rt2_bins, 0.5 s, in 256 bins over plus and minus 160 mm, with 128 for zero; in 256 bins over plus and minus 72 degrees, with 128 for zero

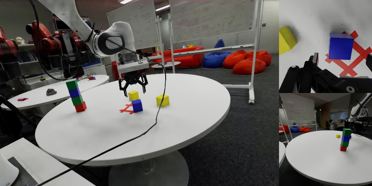R 557 -151 85, 0 0 -100, -67 74 0, 87. Camera 40 -568 319, 76 57 -32, 54 -82 -17

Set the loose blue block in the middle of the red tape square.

0 125 129 92 127 128 127 1
